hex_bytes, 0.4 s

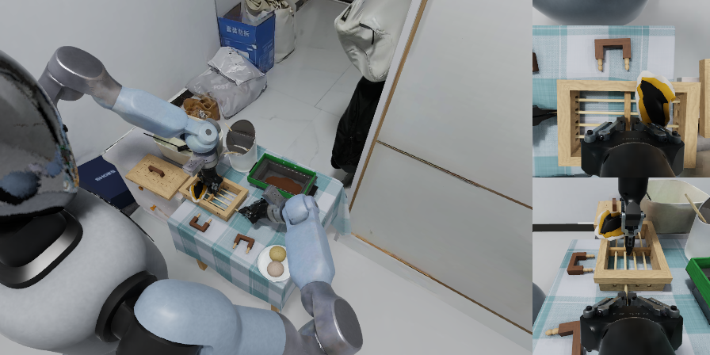R -96 975 627, -65 64 41, 53 -1 85, 3. L -196 977 701, -1 100 0, -85 -1 53, 10. Camera 1001, 0 78 62, 100 0 0

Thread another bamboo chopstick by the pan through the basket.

84A801853800800800FFF800800800800800800FFF
